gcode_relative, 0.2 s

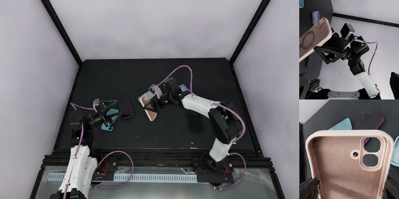R 302 34 130, 6 84 -54, 80 -36 -47, 76. L 220 184 232, 57 -82 -4, 15 5 99, 93. Camera -156 -1 940, 52 3 -86, 1 -100 -3

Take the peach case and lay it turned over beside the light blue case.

T1 G91 G1 X-1.2 Y-4.7 Z-6.9 A-5.4 B-5.2 C4.3 S69.6
T2 G91 G1 X-0.5 Y-0.1 Z-0.3 A0.0 B0.1 C-0.1 S93.4
